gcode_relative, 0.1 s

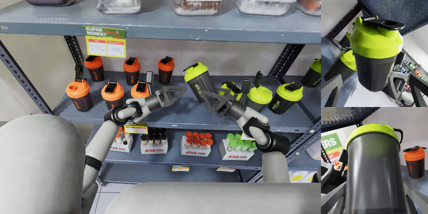R 498 -113 164, 63 75 18, 76 -56 -33, 71. L 506 -21 161, 25 -92 30, -71 4 70, 89. Base. Camera 63 62 532, 70 -1 -72, 0 -100 1

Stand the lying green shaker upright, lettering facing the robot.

T1 G91 G1 X0.0 Y0.0 Z0.0 A0.0 B0.0 C0.0 S61.0
T2 G91 G1 X2.4 Y-1.2 Z4.0 A-0.3 B-0.4 C-0.1 S90.0
